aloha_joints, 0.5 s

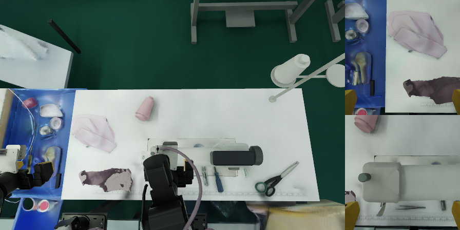R joints 15 78 98 -85 7 13, 276 -175 303, 44 0 -90, 1 -100 1, 94. L joints 14 76 97 -84 7 12, 271 277 305, 46 0 -89, 0 -100 0, 94. Camera 296 -202 928, 22 3 -98, 0 -100 -3
[0.239, 1.332, 1.687, -1.461, 0.114, 0.210, 1.00, 0.268, 1.369, 1.716, -1.476, 0.126, 0.229, 1.00]

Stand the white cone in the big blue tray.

[0.239, 1.332, 1.687, -1.461, 0.114, 0.210, 1.00, 0.084, 1.326, 1.637, -1.289, 0.125, 0.094, 1.00]
